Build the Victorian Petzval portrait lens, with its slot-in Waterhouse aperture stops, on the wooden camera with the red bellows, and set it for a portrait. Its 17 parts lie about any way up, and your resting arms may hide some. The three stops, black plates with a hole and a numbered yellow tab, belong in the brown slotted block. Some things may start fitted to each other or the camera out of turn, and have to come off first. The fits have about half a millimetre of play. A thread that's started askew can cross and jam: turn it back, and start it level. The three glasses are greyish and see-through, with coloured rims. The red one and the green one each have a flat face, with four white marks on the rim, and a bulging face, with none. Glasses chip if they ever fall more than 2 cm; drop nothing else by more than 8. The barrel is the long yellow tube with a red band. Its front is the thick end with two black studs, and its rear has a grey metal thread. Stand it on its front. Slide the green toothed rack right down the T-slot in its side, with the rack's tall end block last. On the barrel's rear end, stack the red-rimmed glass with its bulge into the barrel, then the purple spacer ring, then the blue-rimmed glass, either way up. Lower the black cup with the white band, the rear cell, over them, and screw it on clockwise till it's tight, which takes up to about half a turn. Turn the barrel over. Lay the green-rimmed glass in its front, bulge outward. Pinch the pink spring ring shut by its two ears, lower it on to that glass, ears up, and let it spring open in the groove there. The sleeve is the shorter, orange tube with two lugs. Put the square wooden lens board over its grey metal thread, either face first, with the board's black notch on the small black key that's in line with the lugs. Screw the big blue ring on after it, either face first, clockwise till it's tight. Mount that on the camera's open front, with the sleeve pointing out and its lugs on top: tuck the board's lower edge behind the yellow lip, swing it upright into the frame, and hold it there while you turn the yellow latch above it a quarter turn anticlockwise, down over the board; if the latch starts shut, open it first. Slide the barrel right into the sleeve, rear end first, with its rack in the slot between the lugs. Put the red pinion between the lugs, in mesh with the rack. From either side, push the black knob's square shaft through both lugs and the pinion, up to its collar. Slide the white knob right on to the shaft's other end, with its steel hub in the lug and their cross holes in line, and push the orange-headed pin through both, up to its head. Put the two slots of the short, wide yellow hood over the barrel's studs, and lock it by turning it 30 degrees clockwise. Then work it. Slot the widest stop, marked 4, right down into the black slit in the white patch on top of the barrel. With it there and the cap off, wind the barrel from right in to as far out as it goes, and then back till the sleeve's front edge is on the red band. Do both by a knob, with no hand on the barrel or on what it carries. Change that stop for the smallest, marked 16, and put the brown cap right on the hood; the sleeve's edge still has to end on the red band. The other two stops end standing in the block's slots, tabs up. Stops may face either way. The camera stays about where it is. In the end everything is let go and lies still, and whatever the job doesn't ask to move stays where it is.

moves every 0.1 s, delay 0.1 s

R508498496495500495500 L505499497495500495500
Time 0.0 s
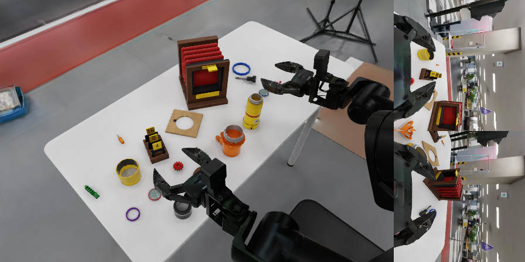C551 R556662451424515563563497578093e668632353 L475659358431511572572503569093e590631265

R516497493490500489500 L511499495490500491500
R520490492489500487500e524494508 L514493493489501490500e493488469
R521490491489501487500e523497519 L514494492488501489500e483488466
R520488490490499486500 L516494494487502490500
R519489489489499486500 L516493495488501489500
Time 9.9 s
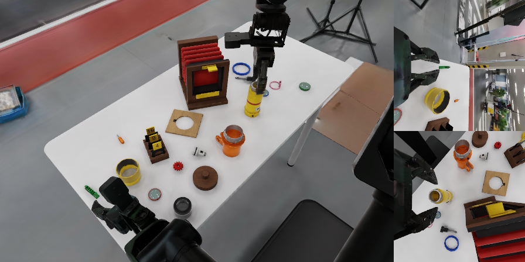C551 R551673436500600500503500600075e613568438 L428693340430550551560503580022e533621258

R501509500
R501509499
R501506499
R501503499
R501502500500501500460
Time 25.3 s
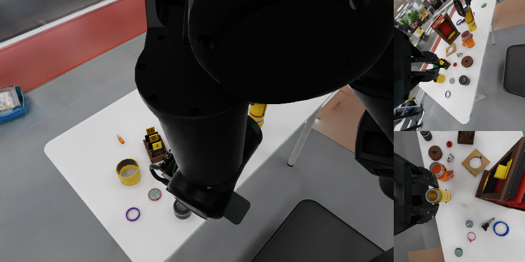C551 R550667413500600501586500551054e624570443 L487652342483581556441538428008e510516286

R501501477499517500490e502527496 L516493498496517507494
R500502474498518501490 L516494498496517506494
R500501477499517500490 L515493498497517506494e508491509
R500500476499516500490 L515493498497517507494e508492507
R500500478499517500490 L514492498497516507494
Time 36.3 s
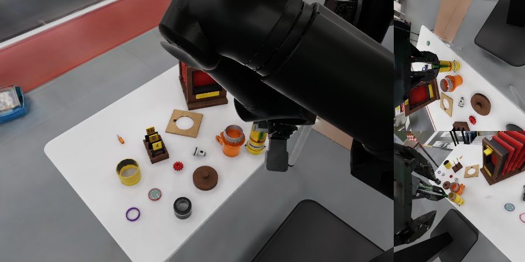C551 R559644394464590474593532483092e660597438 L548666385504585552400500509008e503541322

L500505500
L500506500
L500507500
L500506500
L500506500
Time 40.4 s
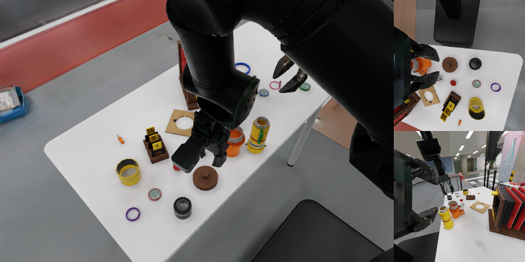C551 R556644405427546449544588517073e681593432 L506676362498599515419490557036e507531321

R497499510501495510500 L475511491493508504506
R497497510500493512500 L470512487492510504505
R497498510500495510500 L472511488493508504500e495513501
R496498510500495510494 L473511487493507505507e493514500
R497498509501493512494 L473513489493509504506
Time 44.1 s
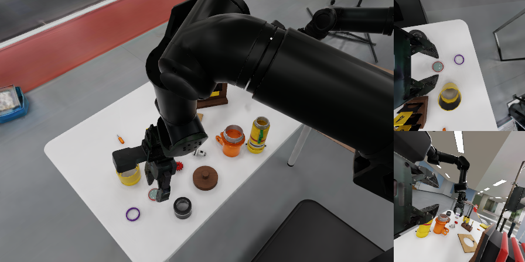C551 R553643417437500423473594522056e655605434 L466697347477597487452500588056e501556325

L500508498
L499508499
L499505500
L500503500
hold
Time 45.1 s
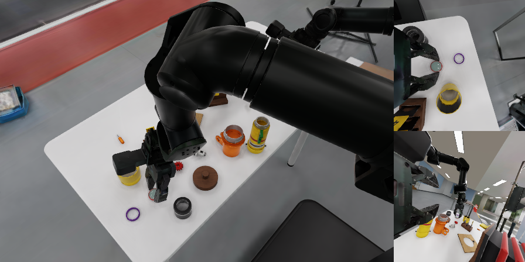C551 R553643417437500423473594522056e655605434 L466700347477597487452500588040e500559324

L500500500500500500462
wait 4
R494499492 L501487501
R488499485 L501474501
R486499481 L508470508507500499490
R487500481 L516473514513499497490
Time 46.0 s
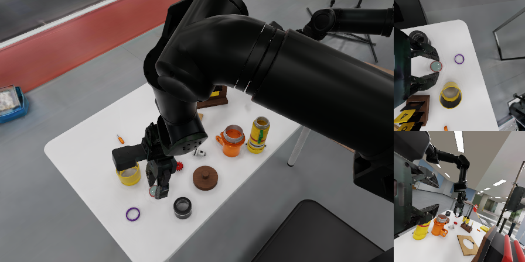C551 R550643414436501423473594523056e654605433 L467694348478597490452499588040e500554322

R491500487 L515482509509499497490
R497500494 L516485513511500498490
L523485518515500497490
L519489511510499497490
L518488513511499497490
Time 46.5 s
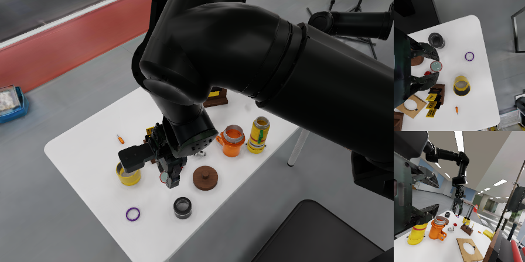C551 R547643410437500423473594522056e653607432 L476686355482598510451482585040e498545311

L522484519516500497490
L518489512511500497490
L518489511510500497490
L522485517515500497490
L518489511510500497490
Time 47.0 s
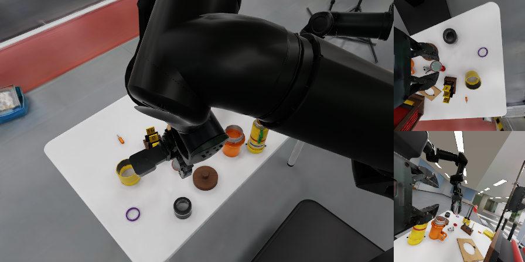C551 R547643410437500423473594522056e653607432 L486679363487594533450465579040e497542302

L518489510510499497490
L522485517515499497490
L519490511510500497490
L518490510510500497490
L522485517515500497490
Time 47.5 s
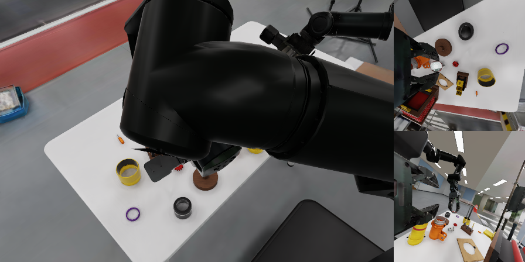C551 R547643410437500423473594522056e653607432 L495673370490585551447452570040e496544293

L519491510510499497490
L519491510510499497490
L523485516515500496490
L520491510510500496490
L518492510510499497490
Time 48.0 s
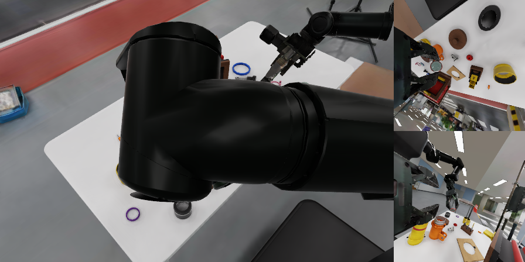C551 R547643410437500423473594522056e653607432 L505667377494572569444440557040e495548286

L523485517515500497490
L520491510510500496490
L519492510510500496490
L523486517515500497490
L519492510510500497490
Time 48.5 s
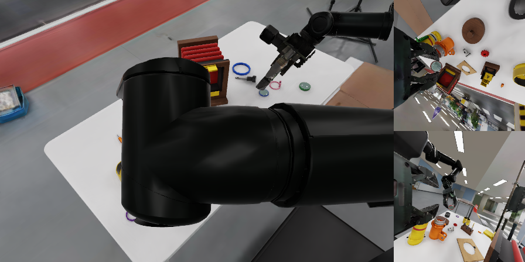C551 R547643410437500423473594522056e653607432 L514660385496554584441431542040e494554284

L520493510510500496490
L523485517515499496490
L518492510510500497490
L520493510510500497490
L522487516514499497490
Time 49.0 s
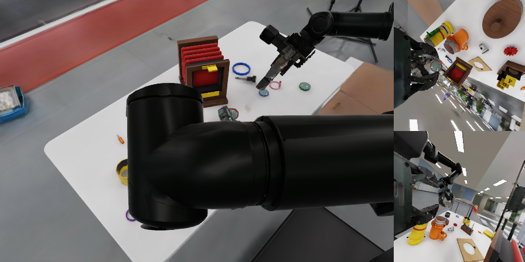C551 R547643410437500423473594522056e653607432 L524654391498535594438426526040e493563287

L520492511509501497490
L517494510508501497490
L516490512511499498490
L519492511510500497490
L513496507506501498490
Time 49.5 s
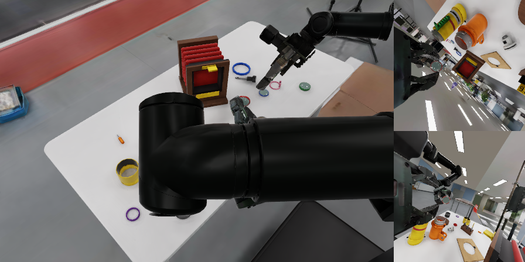C551 R547643410437500423473594522056e653607432 L533648398498516599434425511040e493572294

L509497506505500499490
L508495506506500499490
L509496505505500498490
L506497504504500499490
L507497504503500499490
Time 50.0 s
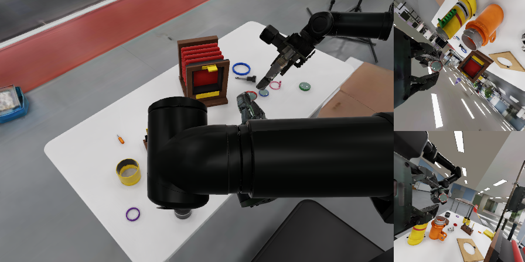C551 R547643410437500423473594522056e653607432 L537645401499506600433426504040e494577298

L506497504503500499490
L506497504503500499490
L504497503503500499490
L503498502e501500509
Le501499507
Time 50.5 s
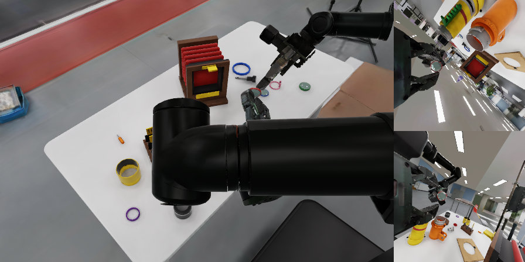C551 R547643410437500423473594522056e653607432 L540644403499501600431427500040e495580300

hold
hold
hold
R495499494
R492499488
R493499488
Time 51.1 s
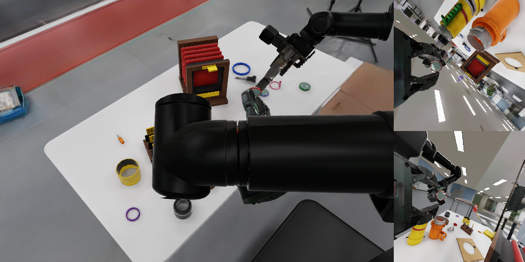C551 R546643408436501423474594523056e653607432 L540644403499501600431427500040e495580302

R494500491
R494499493
R494499493
R496500495
R496500495
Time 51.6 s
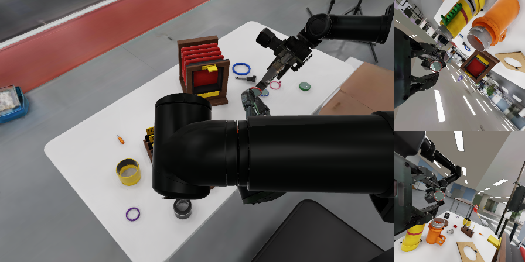C551 R543643404437501423474594522056e652609431 L540644403499501600431427500040e495580302

R496499495
R495499494
R495499495
R497499497
hold
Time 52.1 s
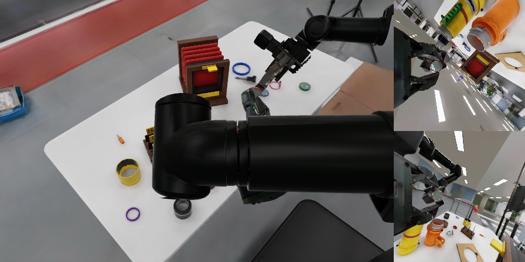C551 R541643402437501423474594522056e651610430 L540644403499501600431427500040e495580302

R499500500500500500460
R499500500500500500460
R499500500500500500460
R500499500500500500461
R500499500500500500461
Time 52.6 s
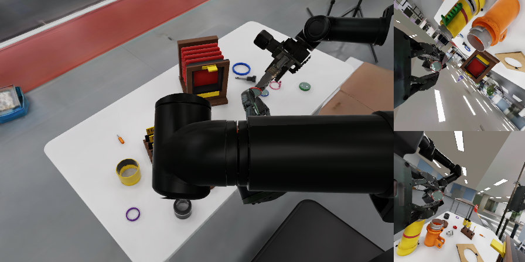C551 R541643402437501423474594522040e651610430 L540644403499500600431427500040e495580302

R500500500500500500461
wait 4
L500500500500500500514
L500500500500500500512
L500500500500500500510
hold
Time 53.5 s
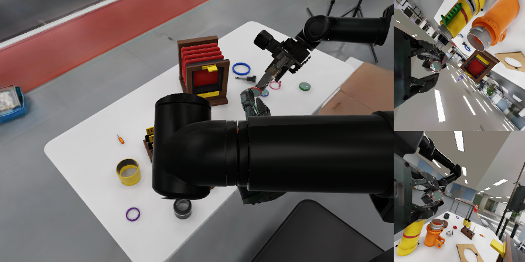C551 R541643402437501423474594522040e651610430 L540644403499500600431427500048e495580302

hold
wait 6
R503503499507500499490 L500500487
R506506497514500497490 L500500475
R509505497517500497490 L496504466498500501500
R510505496518499497490 L493505464496500501500
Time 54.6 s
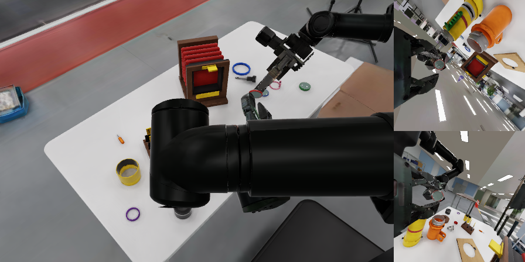C551 R542645401437513424477591535040e654608431 L540644396500500600432427500050e495578298

R507502497511499499490 L494503477497499501500e497487494
R506501496510499499490 L487507484493500502500e497478498
R508507497514500497490 L479511483488502504500
R506503497511499498490 L478509485490501504500
R507503497511499498490 L477508487490501504500
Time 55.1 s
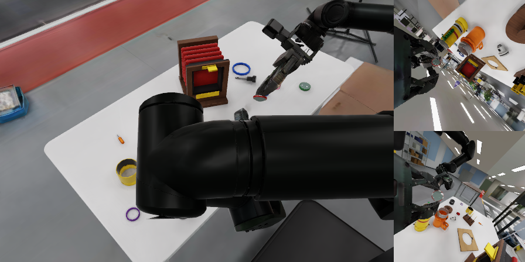C551 R546648400438534429480580556040e661604433 L534648385501514599435425511050e493569291

R508506498515500497490 L474512484486501505500
R506502497511499499490 L477507488490500504500e501473497
R507503496511499499490 L478506489491501504500e502474501
R508507498516500497490 L475512485487502505500
R507503496511499498490e504500499 L477508488490501505500
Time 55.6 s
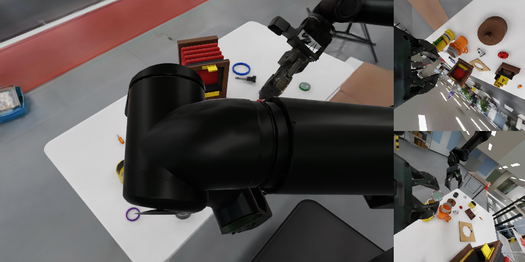C551 R548651399440550438483568571040e665601434 L525653379502532595439425527050e493557287

R506502496511499498490e502501499 L478507488490501505500
R507506498515500497490 L474512484487501505500
R506502495511498499490 L478507489491501504500
R506502497511499499490 L478508489490501504500
R507505499515500497490 L474513484486502505500
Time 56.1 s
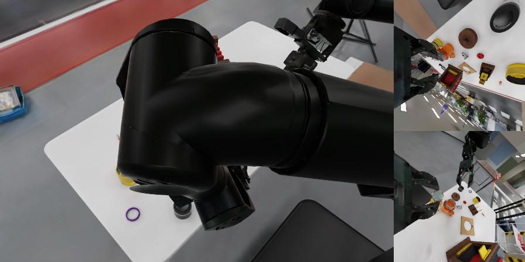C551 R552653398443567452485549586040e666600434 L512660370501553585447429545050e495545288

R506502496511499498490 L478508489490501504500
R505503496512499498490 L478507489491501504500
R507506497515499497490 L475512484487502505500
R504502494511498499490 L477509488490501505500
R505502496511499499490 L478508488490501504500e503492505
